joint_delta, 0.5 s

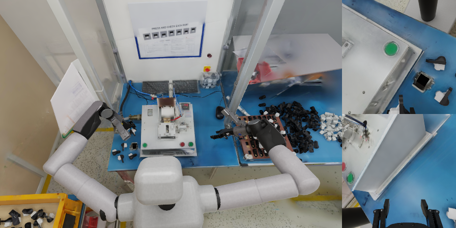R joints -2 111 -18 -101 90 29 47, 388 -311 123, 28 62 -73, 61 -70 -37, 58. L joints -106 53 107 -83 -19 -35 -74, 459 196 127, 2 -36 -93, -47 82 -33, 35. Camera -136 -25 1158, 56 -2 -83, -8 -100 -3

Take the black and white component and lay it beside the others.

R424470606510366614332499 L567299595662603505506465
